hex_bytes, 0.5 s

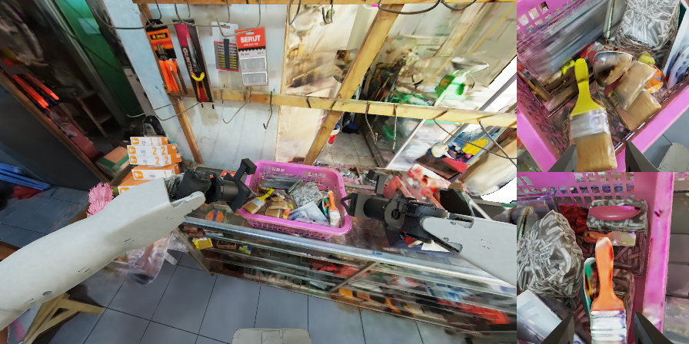R 291 457 309, -17 69 70, 97 26 -2, 38. L -33 431 326, 56 70 44, 60 2 -80, 31. Base. Head 0 46. Camera 679, -1 71 70, 100 1 0

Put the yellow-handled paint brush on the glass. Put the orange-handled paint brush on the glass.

81883998C7D2819835A5A6E87C4A058476E372CA5C800800800800800
